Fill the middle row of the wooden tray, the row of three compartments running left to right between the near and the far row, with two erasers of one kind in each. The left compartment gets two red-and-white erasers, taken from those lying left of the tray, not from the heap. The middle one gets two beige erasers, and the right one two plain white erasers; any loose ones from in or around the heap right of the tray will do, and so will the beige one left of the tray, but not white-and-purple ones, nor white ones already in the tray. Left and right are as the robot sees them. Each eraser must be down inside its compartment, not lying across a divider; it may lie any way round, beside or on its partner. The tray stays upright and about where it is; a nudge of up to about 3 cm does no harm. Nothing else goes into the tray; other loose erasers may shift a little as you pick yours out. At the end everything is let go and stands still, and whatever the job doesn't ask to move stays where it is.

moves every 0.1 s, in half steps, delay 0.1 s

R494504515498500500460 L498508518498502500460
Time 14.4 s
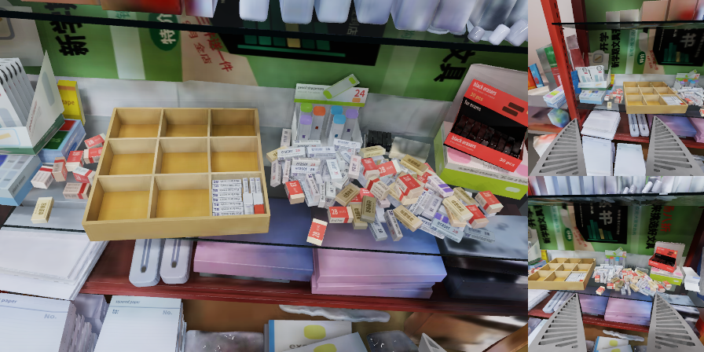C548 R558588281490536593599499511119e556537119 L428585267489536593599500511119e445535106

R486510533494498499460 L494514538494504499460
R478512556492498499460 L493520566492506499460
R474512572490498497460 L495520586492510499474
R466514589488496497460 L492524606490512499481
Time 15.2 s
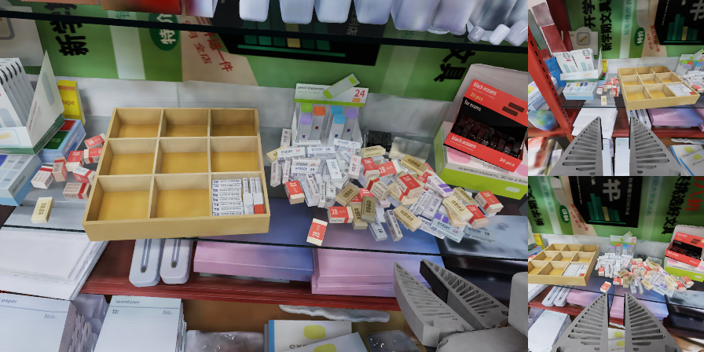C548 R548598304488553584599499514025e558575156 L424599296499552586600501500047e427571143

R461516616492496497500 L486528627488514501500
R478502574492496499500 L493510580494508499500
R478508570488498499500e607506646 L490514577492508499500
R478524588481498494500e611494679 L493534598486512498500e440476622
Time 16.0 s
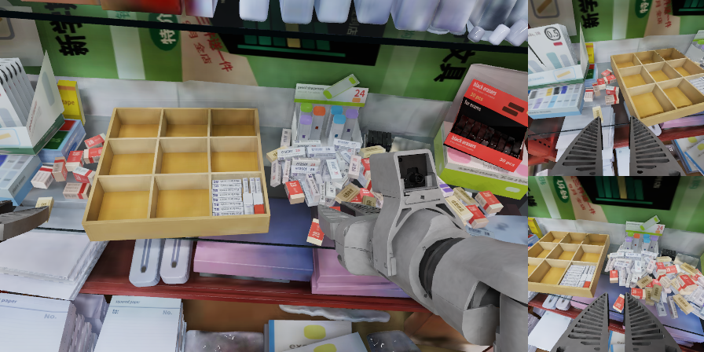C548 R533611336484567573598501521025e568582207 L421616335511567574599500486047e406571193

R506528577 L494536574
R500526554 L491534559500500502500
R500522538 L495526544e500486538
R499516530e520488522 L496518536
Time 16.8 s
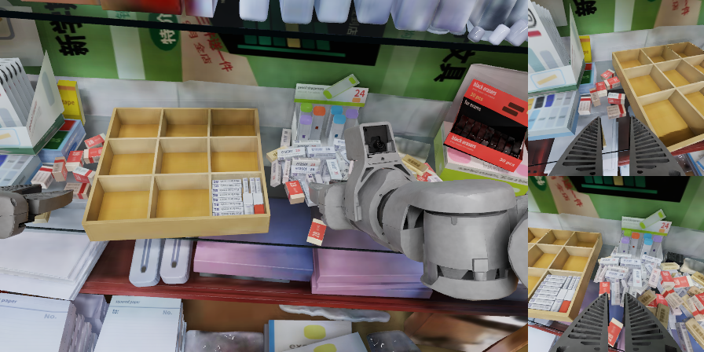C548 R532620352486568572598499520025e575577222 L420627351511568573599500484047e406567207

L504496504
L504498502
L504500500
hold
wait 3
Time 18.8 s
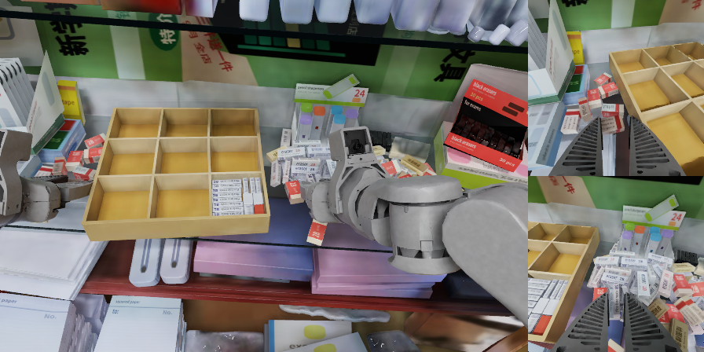C548 R531631362486569571598498520025e574575228 L424635364513566574599499484047e409564219

L489520487
L489520487
L489520487
L489520487
L489520487
L489520487
L489520487
L489520487
L489520487
L489520487
R500500500500500500495 L489520487496500504495
R500500500500500500495 L489520487496500504495
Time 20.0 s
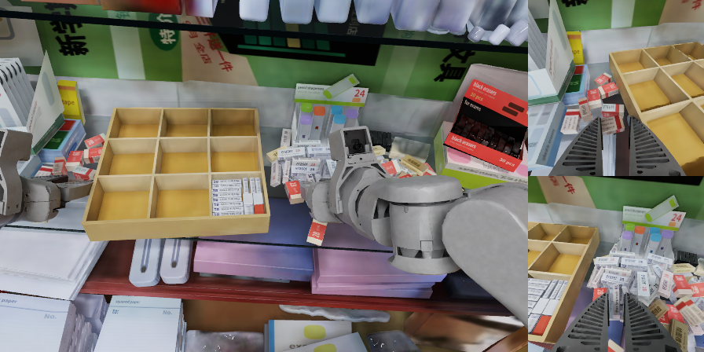C548 R531631362486568572598498521025e574575228 L424635364513566574599499484047e409564219

R500500500500500500492 L491520487496500504492
R500500500500500500492 L493520487496500504492
R500500500500500500492 L495520487496502502492
R500500500500500500494 L498520486496502502492
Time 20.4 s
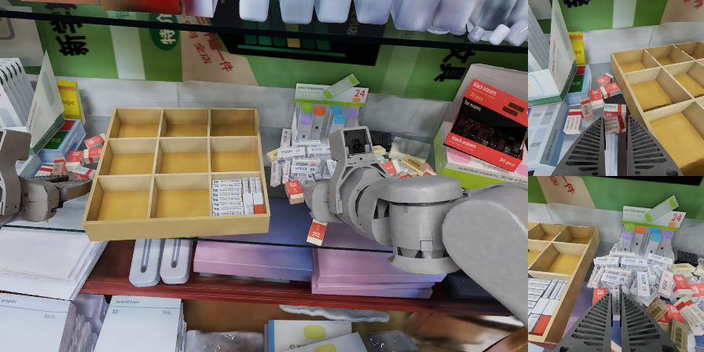C548 R531631362486568572598498521012e574575228 L423635364512566574599500484037e409564219

R500482496500500500495 L498502484494500503492
R501466494500500500495 L498486480494500503495
R501452490500500500495 L496468481494500503506
R501450488500500500495 L493452487
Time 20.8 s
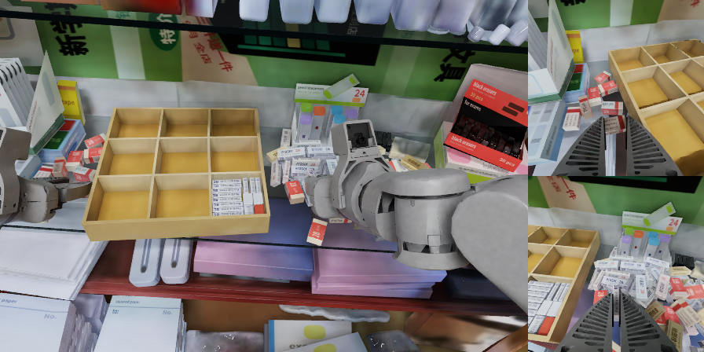C548 R531627362487568572598498520010e574575228 L424633361513569572599500483036e409564218

R499456490500500500506 L495456491
R499468492 L497462494500500502500
R499482494 L496480496
R500490498 L496490500
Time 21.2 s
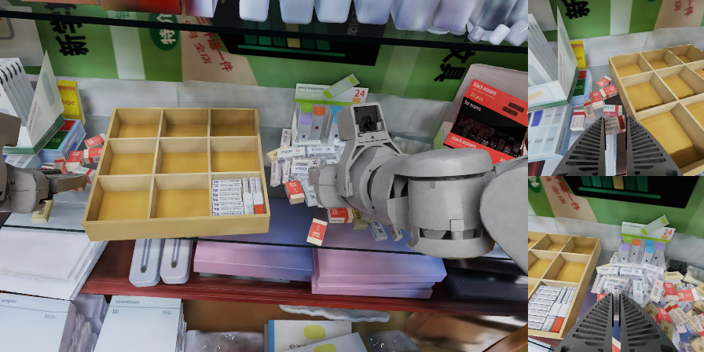C548 R531619360487568572598498520010e573574229 L423626360512570571599501483036e408563218

L496496500
L496496500
L496496500
L496498500
hold
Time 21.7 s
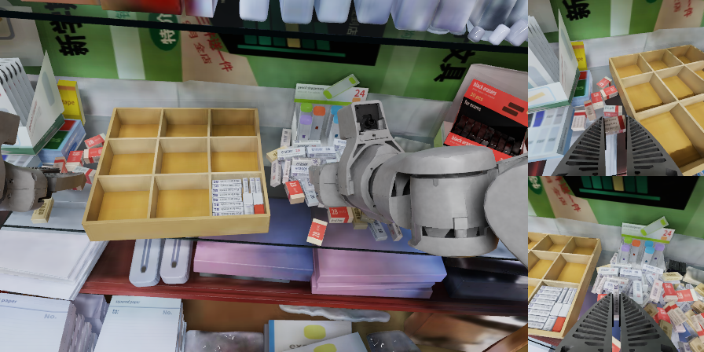C548 R531619360487568572598498520010e573574229 L423626359512570571599501483036e407563218

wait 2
R479500510500498500500 L505482507
R460500518500496500500 L513466511
R430498533502494500500 L535456528500496500500
R411494545502494500500 L552456540500492500500
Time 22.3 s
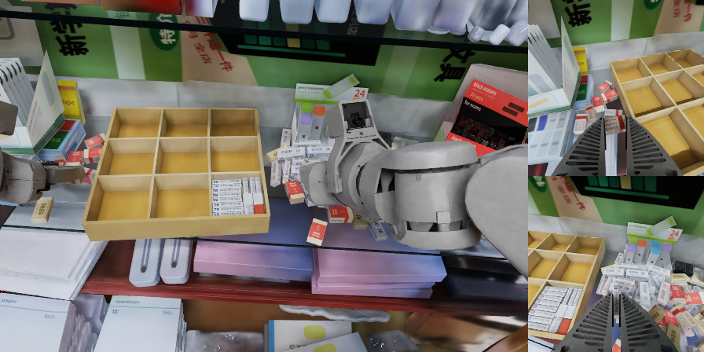C548 R526620361486569571597498522010e570573232 L424622361510570571599501484036e409562221

R392492553502492502500 L573470552502490498500
R383488558502490502500 L578490557502484498500
R389488556502492502500 L575510554502484500500
R397488555504494500500 L571516554504488498500
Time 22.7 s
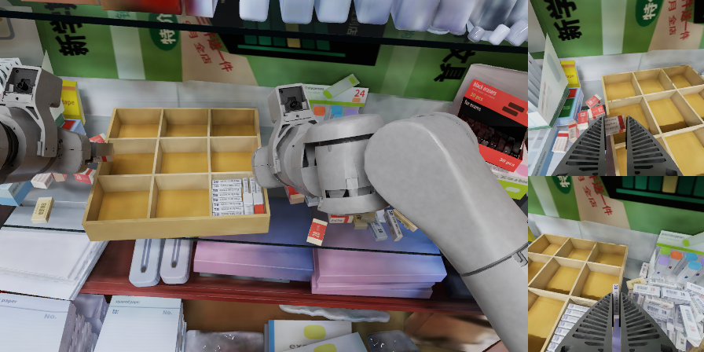C548 R506621370481569570596498528010e559569241 L437617370505569572600500493036e420562230

R418510547504494500500 L541534545502492500500
R437530543 L522548535500494502500
R468546533 L503548525
R483548524 L498544516
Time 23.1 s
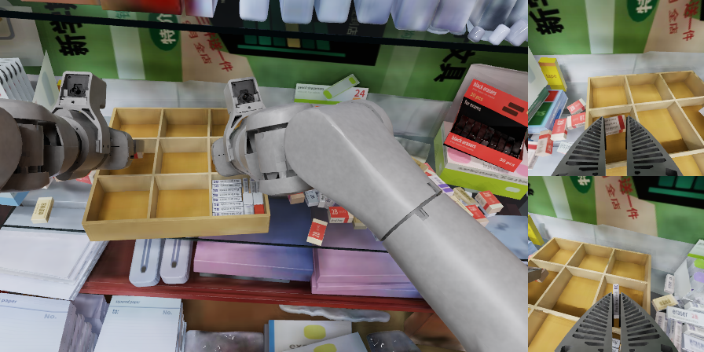C548 R492626378479569570595497531010e548563247 L446625378502569573600498499036e430561236

R496542518 L493534511
R498530514 L493528509
R497518510 L493520507
R497514508 L493514505
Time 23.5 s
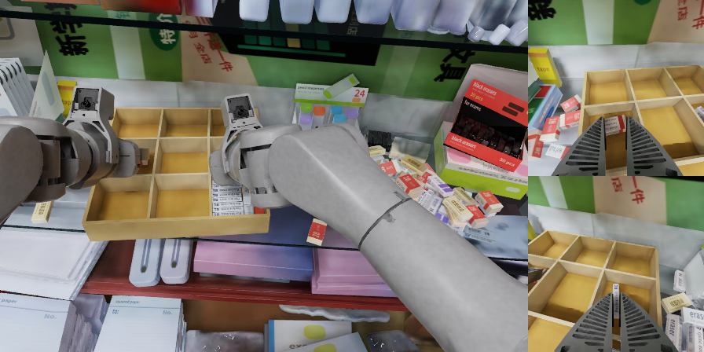C548 R490635380479569570595498531010e544561248 L446631380502569573600498499036e430559238

R497508508 L496510504
R497506506 L496508504
R497500506 L496506502
R498498504 L496502502
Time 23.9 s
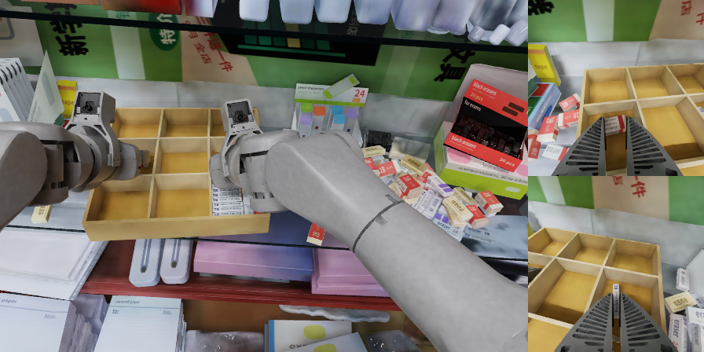C548 R490637381479569570595498531010e543560249 L446633381502569573600498499036e431558238

R498496504 L496502502
R498496504 L494502501
R498496504 L494502501
R500496504
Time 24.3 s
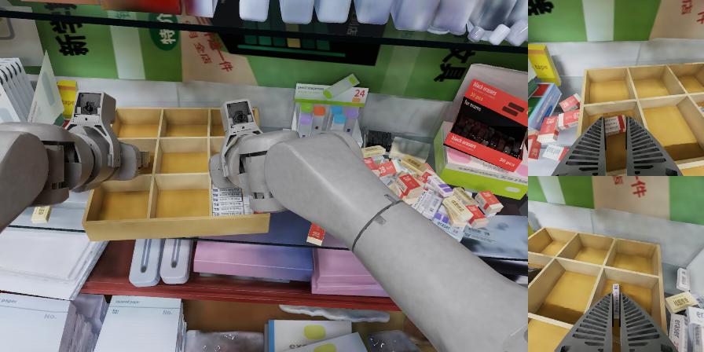C548 R490637381479568570595498531010e543560249 L445633381501569573600499499036e431558238

hold
hold
hold
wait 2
R500500500500498500514 L500500500500500500515
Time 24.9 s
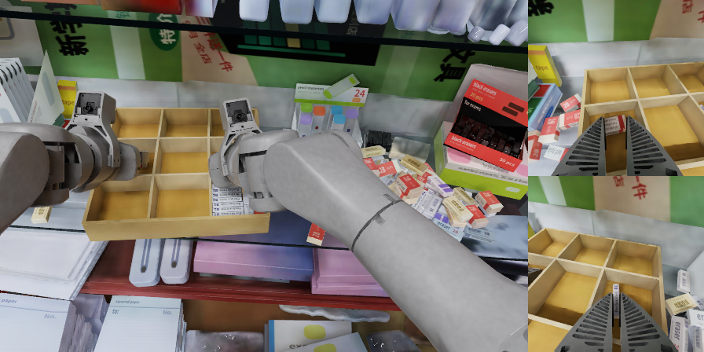C548 R490636382479568570595498531010e543560249 L445633381501569573600500499036e431558238

R500500500500498500511 L500500500500500500515
R505480494500500500507 L500492496500500500510
R504460486 L501482492
R520444468 L498476486
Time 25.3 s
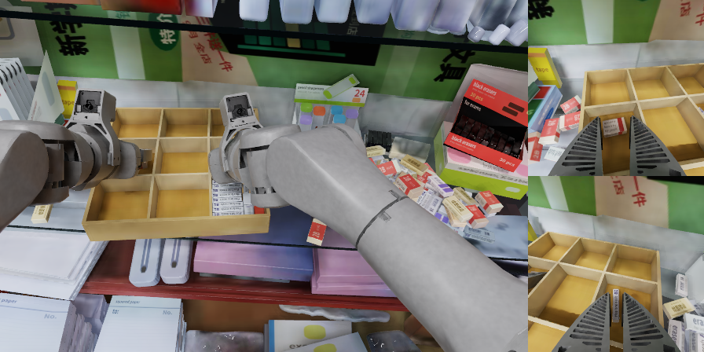C548 R490632382478567571595497532019e545561249 L446631381501568573600500499049e431559238

R531436455 L494474481
R569456441496504500500 L486470476500498500500
R600484430496506500500 L481466472500496502500
R619510422496506498500 L465474468498492504500
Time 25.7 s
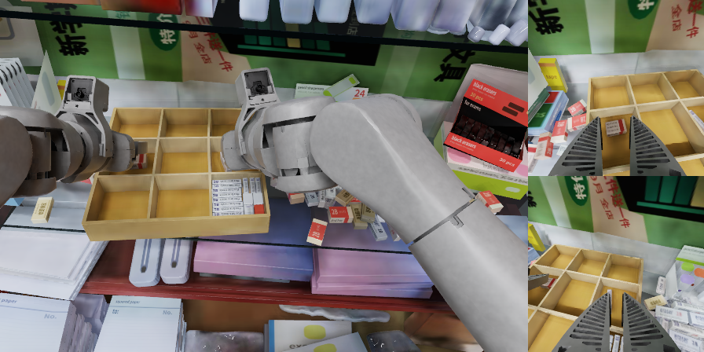C548 R499619375479567571596499529019e555566244 L444624378500568574600501499049e430561235

R621520421496506498500 L453480467497490506500
R621524423496508498500 L441492467497488508500
R621522423496508498500 L435502471497486510500
R619522420496506500500 L437506473497486510500
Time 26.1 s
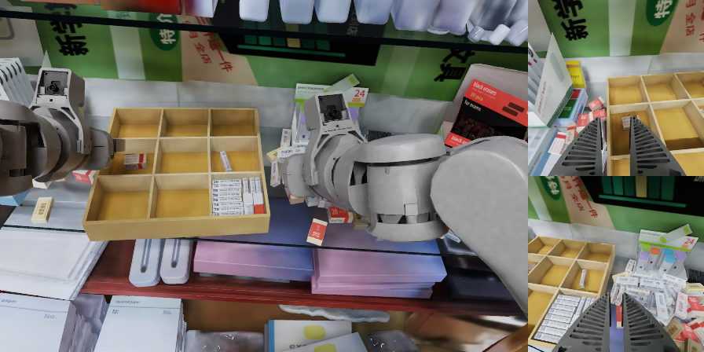C548 R522618362483567572597499524019e570574231 L435620373492568573600506506049e429564232

R621522421496506500500 L442506476499488508500
R617522420496506498500 L448508476499490506500
R613522420496506498500 L450510476497492506500
R603522427496506500500 L456510479497494506500
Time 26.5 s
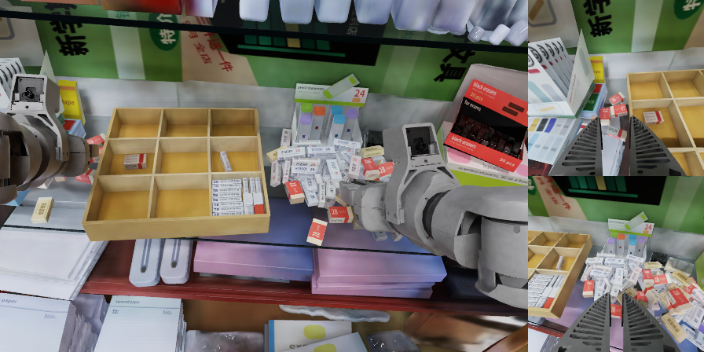C548 R546618349487567573598499518019e585576217 L424620370483568572598511514049e429566229

R592522432496504500500 L460510480498494504500
R573530442 L464512480
R560536450496502500500 L470512483
R546536463 L476512483
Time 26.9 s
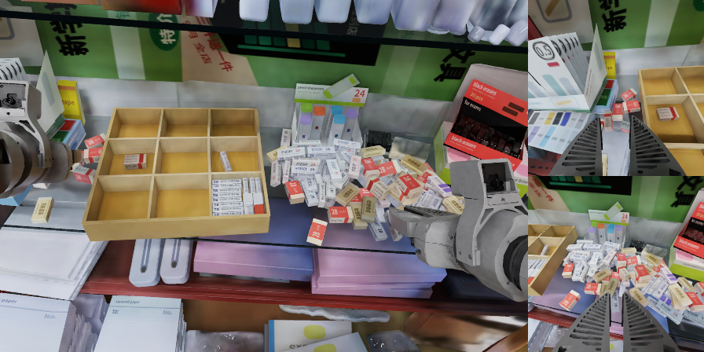C548 R564621339489568573599499515019e595574203 L417621367479568571598513516049e427567227

R531532471 L481510486
R516520482 L489508491
R509512491 L497504494
R502506496 L500504496
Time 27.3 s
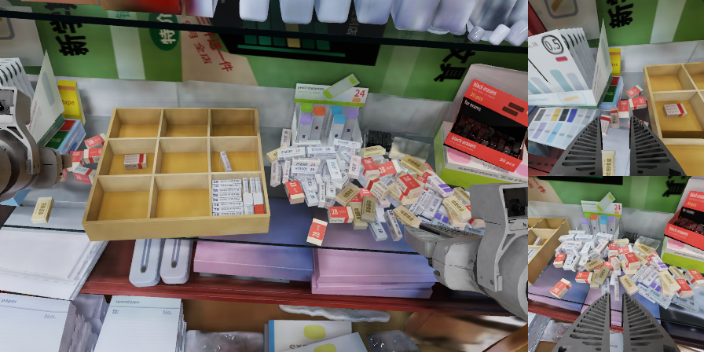C548 R569625335490568573599499515019e599572197 L414622365479568570598513517049e426568226

R502504496 L500504496
R502504496 L500504496
R502504496 L500504496
L500504496
L502502496
hold
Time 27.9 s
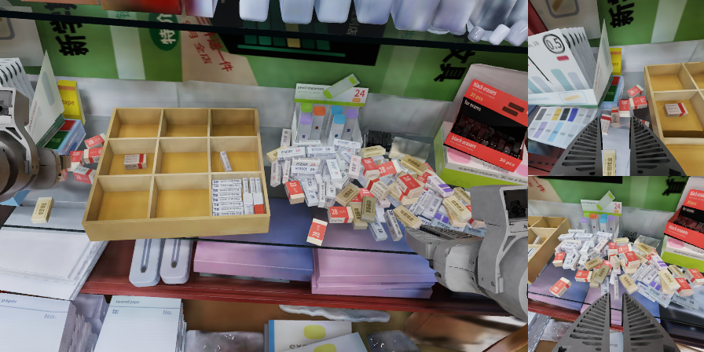C548 R569626335490568572599499515019e599572197 L414622365478568570598514517049e426568225

hold
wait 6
R496510518 L494512517500498502495
R494522536 L488524533500498500495
R493526549 L485528545502498500492
